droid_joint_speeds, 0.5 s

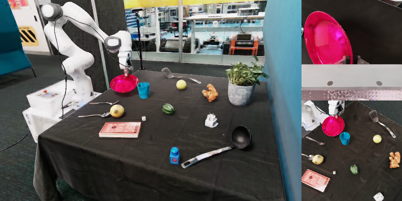R joints 6 -37 27 -166 -5 131 56, 291 120 97, 12 -31 -94, -34 88 -33, 5. Camera 1011 -907 527, -42 78 -46, 90 44 -7

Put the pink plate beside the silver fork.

[-0.18, 0.30, 0.17, -0.06, -0.15, 0.34, 0.19, 1.00]
